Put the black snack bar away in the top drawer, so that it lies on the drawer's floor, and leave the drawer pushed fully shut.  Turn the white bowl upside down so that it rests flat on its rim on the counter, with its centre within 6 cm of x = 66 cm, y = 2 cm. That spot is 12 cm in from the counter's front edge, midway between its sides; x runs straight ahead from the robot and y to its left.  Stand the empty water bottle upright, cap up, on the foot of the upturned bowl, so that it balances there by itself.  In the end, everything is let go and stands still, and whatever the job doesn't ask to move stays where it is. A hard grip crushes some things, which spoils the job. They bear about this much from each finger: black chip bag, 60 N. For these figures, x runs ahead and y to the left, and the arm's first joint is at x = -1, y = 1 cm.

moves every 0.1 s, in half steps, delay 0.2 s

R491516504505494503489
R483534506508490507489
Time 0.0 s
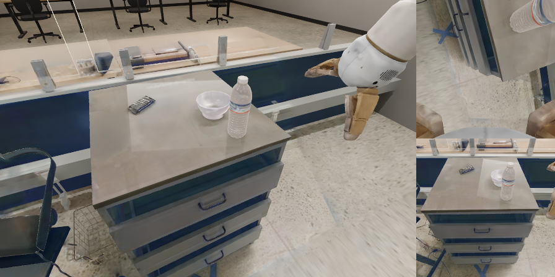C541 R567564354472593525516530406170e619530253

R470572508515480513466
R457598514524470518471
R461616512524470518460
R457620510525472521468
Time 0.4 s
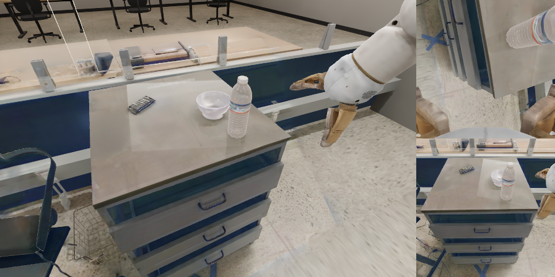C541 R560574357460587530525542413141e620530249

R453624501523474520460
R453624494521476519473
R448620482520482518473
R445618471519486520484
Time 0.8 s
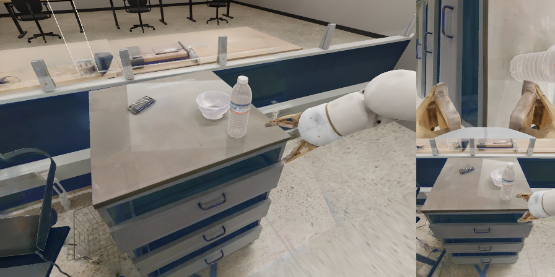C541 R545599359437569536536566434082e622531247

R442614457519490520485
R447614451516496521492
R446612446514496520490
R448612447513496521493
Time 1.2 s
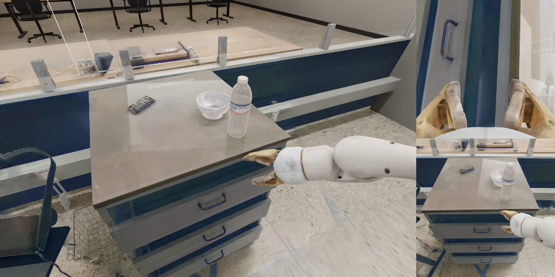C541 R531617352425554539532580450061e625537254

R441610445514496524491
R435610444511494525494
R437586466506494517491
R439558490500496512493
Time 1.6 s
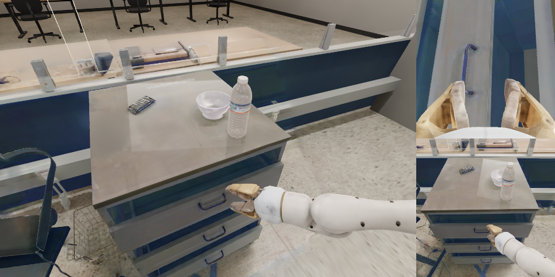C541 R516640341417534544520592466048e639559273

R442530513500496504488
R449520524497496501491
R467506525500498500485
R482502515500500500488
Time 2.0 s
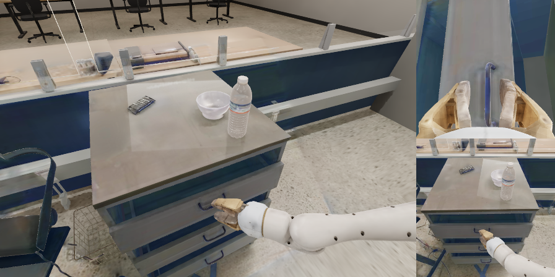C541 R505648343414530542516593467034e639572291

R495502509500500500472
R496500502500500500477
R499500502500500500491
R499498502499500502495
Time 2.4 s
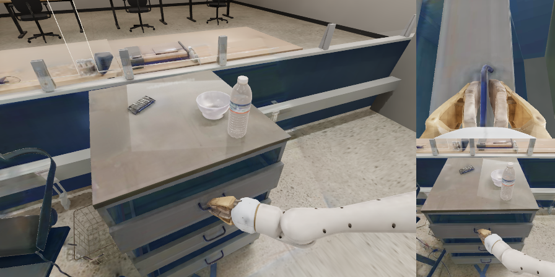C541 R503648344414530542517593467006e636573295

R499498502499500502495
R498496503502500501495
R499496502
hold
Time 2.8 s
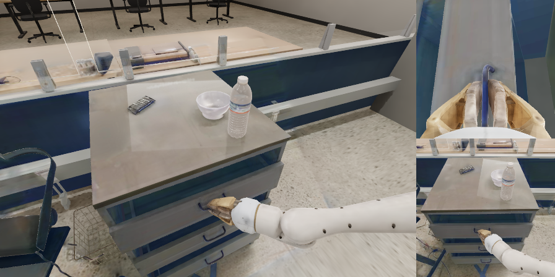C541 R503648344414530541517593467006e636573295

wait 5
R506498490
R511498476
R526498443
R537498420
R546498404
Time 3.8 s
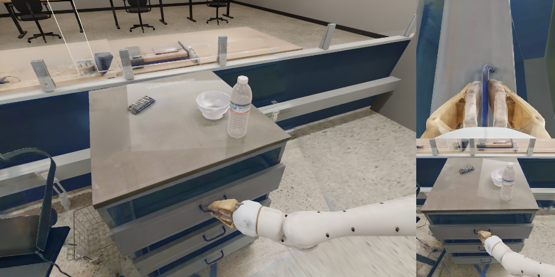C541 R505648341414529542516593467006e638573292

R547498402
R548498401
R548498401
R541498413
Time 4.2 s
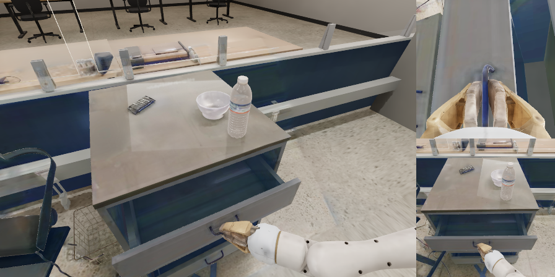C541 R515648320414530542516593466006e645569276

R537498424
R524498449
R515498470
R508498486
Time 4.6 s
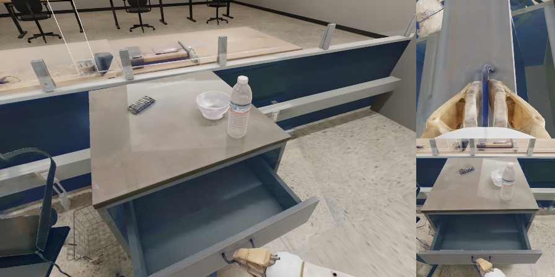C541 R521648305414530541516593467006e649567261

R505498496
hold
hold
hold
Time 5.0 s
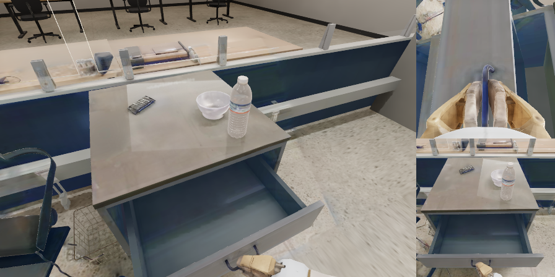C541 R522648302414530541516593467006e650566256

R501498503500502500531
R501498503500502500531
R501504498498500499521
R503508495497500498505
R502508497
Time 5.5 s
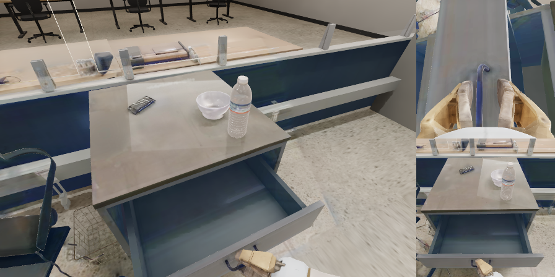C541 R522647303414529542516593468035e650565256

R502506497
R502504497
R512500486
R521498475
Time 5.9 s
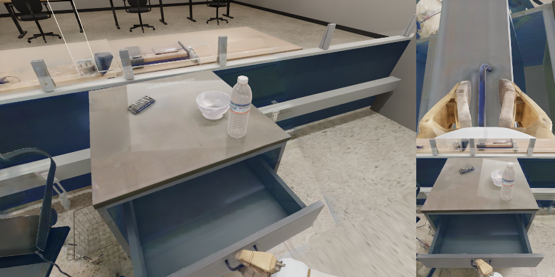C541 R522648303414530542516593467036e650565255

R535476492492502498506
R542456508482502494506
R545422558475506488500
R541402586467506485500
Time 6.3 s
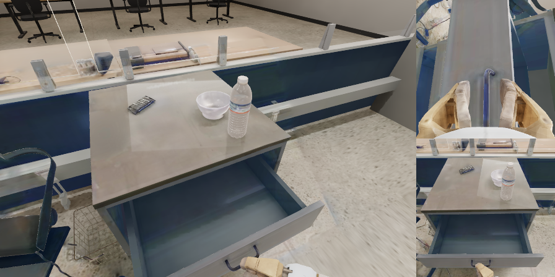C541 R526645298414534537519591462040e651563242

R528390595468506488500
R518398589466504487500
R492404586469504489500
R469408582473504494500
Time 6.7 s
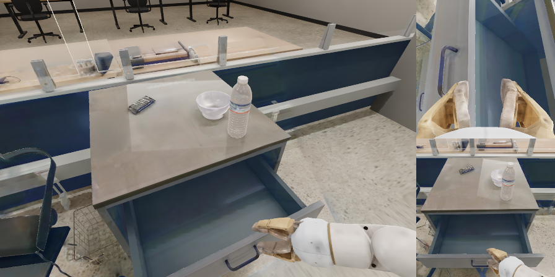C541 R534627313418550528525575439041e642552226

R445416575478504499492
R428422574480508502492
R407430569484510507489
R393434565487510511493
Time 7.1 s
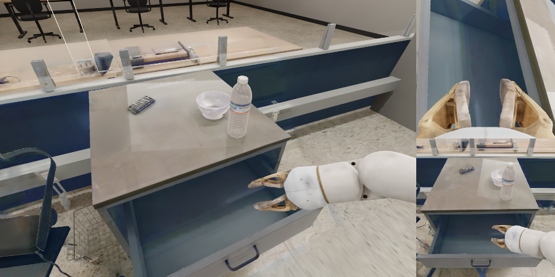C541 R530610331421557523520559422037e632542239

R390436563484512512490
R387436564486512513492
R383434562487512511489
R383436562486512513493
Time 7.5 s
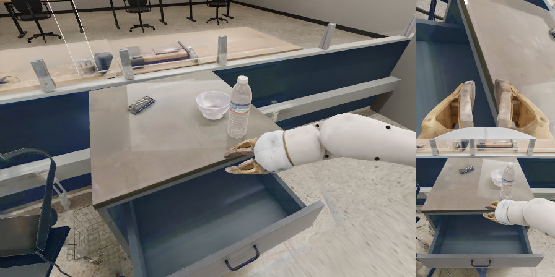C541 R510596349420554526503548412022e623538260

R383438562488514514491
R390446563486516513494
R394456568486520513495
R398468573486526513500
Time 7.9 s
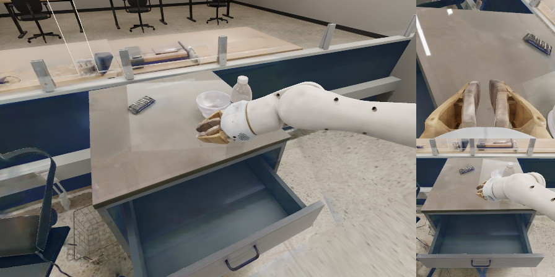C541 R491585366420550533485536408009e612537277

R402484578489530512500
R406492580489534512500
R412508585489538512496
R418524591490544510500
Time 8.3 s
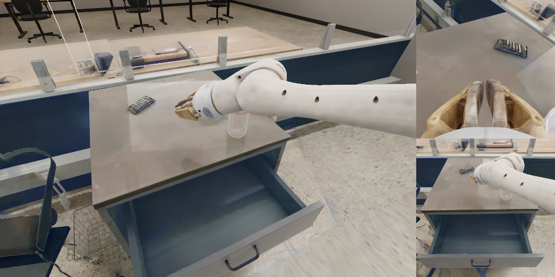C541 R478581383425547547461526412004e599537289

R422540596488548509500
R423546598488550509500
R428552604486552508500
R428556604486552508500
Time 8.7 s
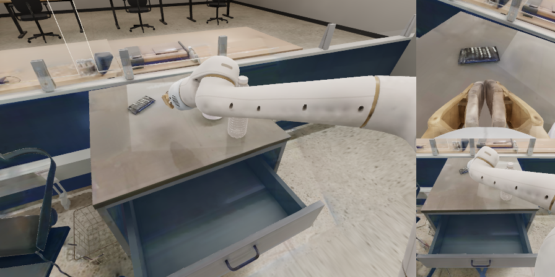C541 R466584405443546568429514431000e578540301

R434554594489546507500
R437554581490540506500
R455542555493528505500
R464534530495516501500
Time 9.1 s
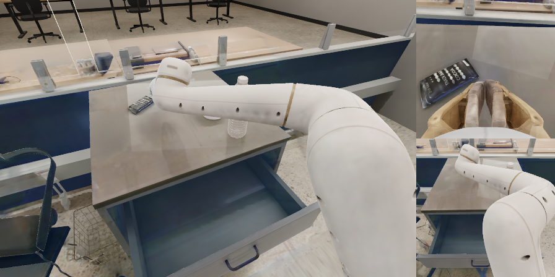C541 R457591427469549581407503463000e552551312

R483518513497508501500
R489510503
R494506499
R496504500
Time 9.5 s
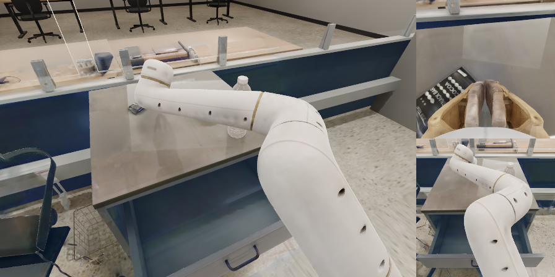C541 R452596434478551583403501474000e539559316

R496504500
hold
hold
hold
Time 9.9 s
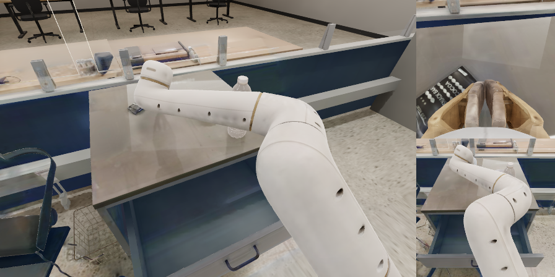C541 R452597434478551583404501474000e539559317

hold
R499514506
R499530513
R501548519
R501556522
R491546520
R483532518
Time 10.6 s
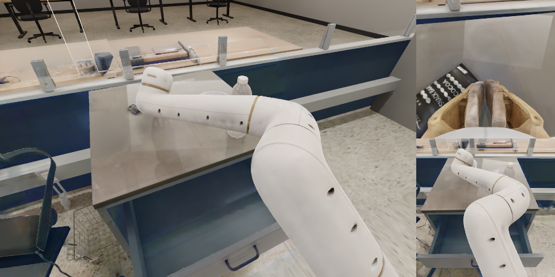C541 R450604437477551583404500473000e536563319

R460516525e459556523
R442510533e436582528
R432518530
R428520521
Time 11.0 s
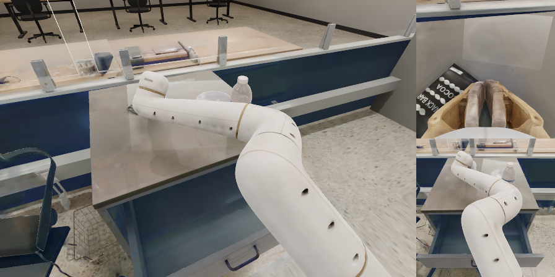C541 R445606441478551583404500474000e531571321

R447498500
R472482481
R484470463497498498525
R485460450496496500525
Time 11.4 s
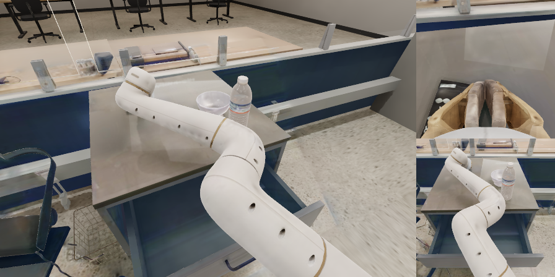C541 R435605444478551583403500474000e517585324

R484462440494496499540
R481468436492496498538
R479474440494496499540
R481478445494498499534
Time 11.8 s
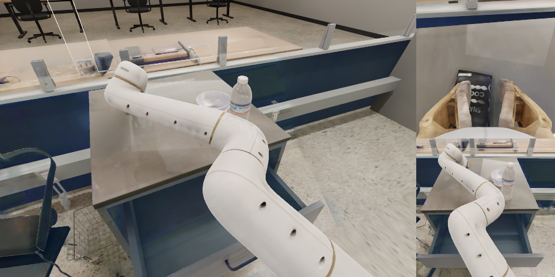C541 R431599433477556580404501472052e518576319

R487482462496498500529
R489488475497498501516
R498496487498500499506
R499498495
